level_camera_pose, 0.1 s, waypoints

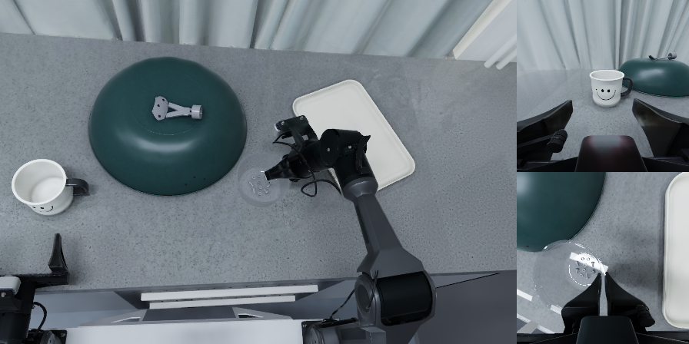R 190 783 358, -23 95 20, 90 12 43, 5. L -304 778 176, -8 11 99, 100 2 7, 100. Camera 847, 15 90 40, 99 -16 0
R548696339477595520590512543005 L424695294492511599600502507100

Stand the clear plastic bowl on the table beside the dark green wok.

R548696340477595519590513542030
